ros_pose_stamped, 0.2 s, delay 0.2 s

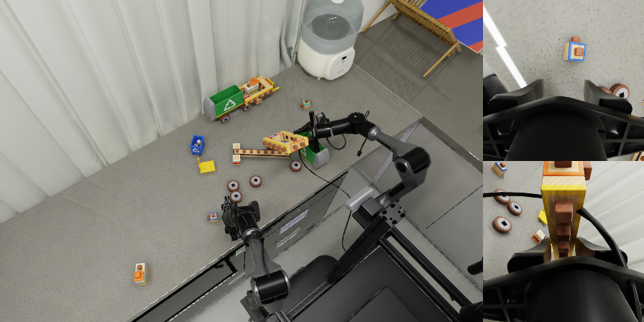R 367 -139 227, 55 79 -26, 60 -16 79, 31. L 297 246 85, 35 4 -93, 86 -40 31, 55. Camera -135 486 1302, 43 -30 -85, -58 -81 0
right_pose: {position: {x: 0.3672, y: -0.1392, z: 0.2269}, orientation: {x: -0.458, y: -0.649, z: -0.608, w: 0.003}}
right_gripper: {position: 0.0308}
left_pose: {position: {x: 0.2971, y: 0.2461, z: 0.0851}, orientation: {x: 0.820, y: 0.543, z: 0.162, w: 0.081}}
left_gripper: {position: 0.0555}

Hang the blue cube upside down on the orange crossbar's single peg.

right_pose: {position: {x: 0.3672, y: -0.1392, z: 0.2268}, orientation: {x: -0.458, y: -0.649, z: -0.608, w: 0.003}}
right_gripper: {position: 0.0000}
left_pose: {position: {x: 0.2863, y: 0.2548, z: 0.0693}, orientation: {x: 0.858, y: 0.509, z: 0.071, w: -0.023}}
left_gripper: {position: 0.0546}
